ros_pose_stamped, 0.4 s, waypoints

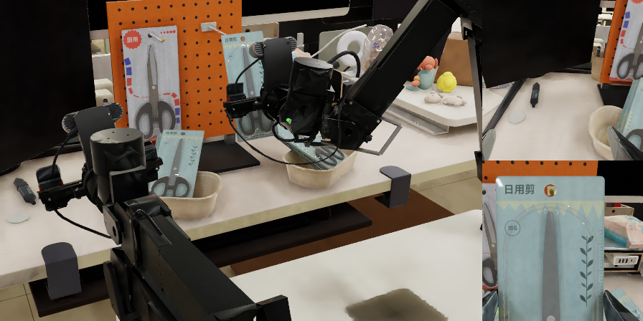R 328 -11 208, 100 -5 5, -5 -100 1, 79. L 246 304 155, 100 -1 -7, 0 -100 9, 89. Camera -582 487 517, 81 -42 -40, -46 -89 0
right_pose: {position: {x: 0.3276, y: -0.0106, z: 0.2084}, orientation: {x: 0.690, y: -0.014, z: 0.723, w: 0.023}}
right_gripper: {position: 0.0794}
left_pose: {position: {x: 0.2460, y: 0.3043, z: 0.1550}, orientation: {x: 0.732, y: 0.030, z: 0.680, w: 0.033}}
left_gripper: {position: 0.0894}

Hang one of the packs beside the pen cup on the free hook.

right_pose: {position: {x: 0.3867, y: -0.0122, z: 0.1967}, orientation: {x: 0.669, y: -0.015, z: 0.743, w: 0.023}}
right_gripper: {position: 0.0684}
left_pose: {position: {x: 0.2460, y: 0.3043, z: 0.1551}, orientation: {x: 0.732, y: 0.030, z: 0.680, w: 0.033}}
